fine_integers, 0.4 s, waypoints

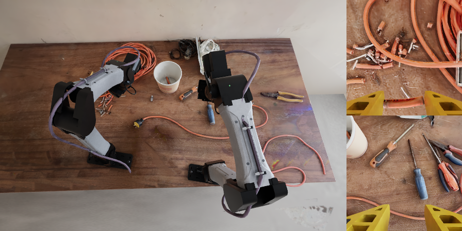R 277 -156 254, 45 -1 -89, 0 -100 1, 33. L 327 264 80, 16 52 -84, 94 -34 -3, 38. Camera -46 -70 826, 35 5 -94, 16 -99 0
27650,-15622,25356,30466,112,7303,3292,32679,26435,7991,-22316,-15548,-6262,3836

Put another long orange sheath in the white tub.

27651,-15623,25362,30476,96,7318,3416,37310,16960,16263,-26097,-12152,-5160,2782
